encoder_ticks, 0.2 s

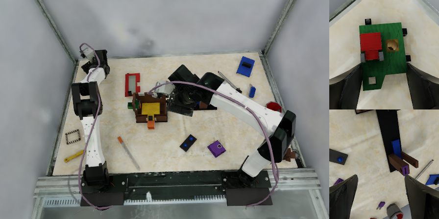R joints 51 91 93 -63 10 -32, 269 -58 233, 43 28 -86, 89 -25 37, 75. L joints 3 145 116 -13 -35 -29, 622 427 37, 59 61 -53, 73 -68 2, 65. Camera -194 7 963, 51 2 -86, -2 -100 -4
2625,3078,3102,1335,2159,1684,75,2082,3694,3366,1903,1649,1721,65

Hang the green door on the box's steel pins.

2625,3078,3102,1335,2159,1684,75,2079,3665,3424,1810,1662,1710,24
